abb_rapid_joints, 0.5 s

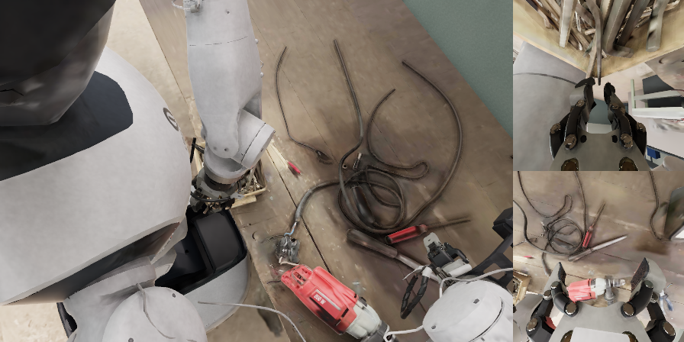R joints -46 -18 72 -114 -15 15 80, 460 -348 220, 55 14 -82, 26 -97 1, 120. L joints -40 -97 37 -116 -167 32 12, 121 -42 75, -38 -11 -92, 56 -82 -14, 15. Camera 145 -233 775, 14 30 -94, 91 -42 0
T_ROB_R: MoveAbsJ [-46.3,-18.2,71.7,-114.0,-15.2,14.6,79.7], vmax, fine, tool0;
T_ROB_R: g_MoveTo 120.2;
T_ROB_L: MoveAbsJ [-39.7,-96.5,37.4,-115.8,-167.2,32.1,11.9], vmax, fine, tool0;
T_ROB_L: g_MoveTo 15.2;

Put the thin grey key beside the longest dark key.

T_ROB_L: MoveAbsJ [-36.2,-96.2,36.9,-115.5,-166.4,31.1,14.7], vmax, fine, tool0;
T_ROB_L: g_MoveTo 14.6;
